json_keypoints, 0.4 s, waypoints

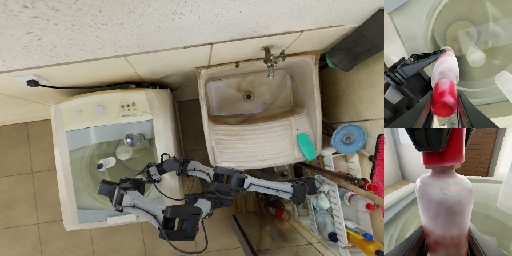R 129 491 128, -30 95 -4, 95 30 3, 41. L 127 490 218, 5 0 -100, 22 97 1, 27. Camera 287 228 1379, 4 -1 -100, -14 -99 0
{"right": {"points": [165.1, 376.3, 132.1, 99.6, 481.2, 126.8, 157.9, 499.8, 128.7]}, "left": {"points": [120.5, 490.0, 337.4, 132.1, 513.0, 217.8, 121.5, 467.0, 217.3]}}

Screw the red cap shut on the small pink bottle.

{"right": {"points": [164.8, 376.4, 132.3, 119.2, 487.8, 127.5, 138.3, 493.8, 128.2]}, "left": {"points": [121.1, 490.0, 334.2, 134.2, 497.3, 214.7, 121.8, 481.7, 214.0]}}
